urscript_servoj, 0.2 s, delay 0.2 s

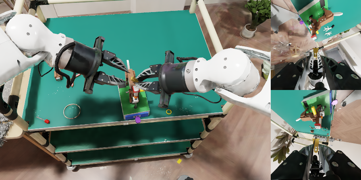R joints 16 -38 -27 -100 -115 -10 -24, 506 -36 242, 37 72 -58, -92 24 -30, 17. L joints -25 -65 51 -68 96 25 55, 509 5 270, -2 -81 -59, 92 -24 30, 26. Camera 179 6 746, 51 -5 -86, -9 -100 1
servoj([0.2823, -0.6654, -0.4738, -1.7453, -2.0052, -0.1782, -0.4224]) # right
rq_move(203) # right
servoj([-0.4447, -1.1360, 0.8988, -1.1789, 1.6838, 0.4440, 0.9619]) # left
rq_move(177) # left

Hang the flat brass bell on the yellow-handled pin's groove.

rq_move(255) # right
servoj([-0.4302, -1.1586, 0.8977, -1.1841, 1.6886, 0.4407, 0.9313]) # left
